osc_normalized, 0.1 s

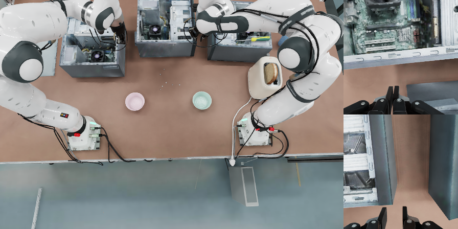R 482 -189 192, 1 0 -100, -5 -100 0, 26. L 466 257 199, 2 2 -100, 100 -10 2, 5. Camera -237 2 1144, 26 -2 -97, -3 -100 1

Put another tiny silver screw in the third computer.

[-0.067, 0.043, -0.046, 0.000, 0.000, 0.000, 0.41, 0.043, 0.033, 0.005, 0.001, -0.002, 0.011, 1.00]
